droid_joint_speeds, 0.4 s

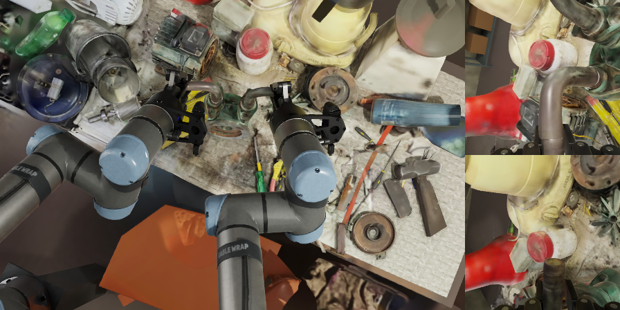R joints -61 -110 -102 -14 96 90, 696 -46 248, 56 41 -72, -63 -35 -69, 25. L joints -96 -100 -117 -8 96 72, 633 136 251, 72 3 -70, -67 -23 -70, 24. Camera 391 -88 1278, 14 7 -99, 43 -90 0

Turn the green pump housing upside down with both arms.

[0.07, 0.04, -0.09, 0.11, -0.20, 0.15, 1.00, 0.06, -0.05, 0.01, 0.10, -0.13, 0.17, 1.00]
